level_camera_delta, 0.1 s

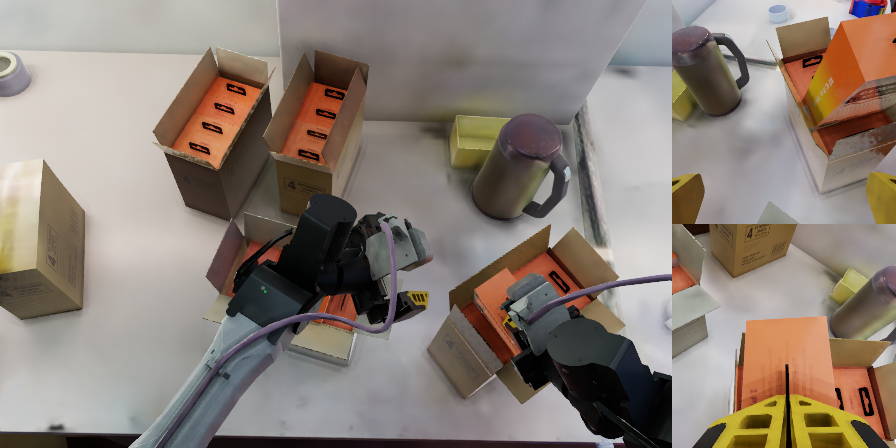R 261 668 239, -22 60 77, 82 -32 48, 1. L 122 682 313, 83 47 30, 29 9 -95, 84. Camera 1022, 3 87 48, 100 -3 0

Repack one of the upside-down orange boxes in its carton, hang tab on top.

R524521514484492513499 L470514497487473508499
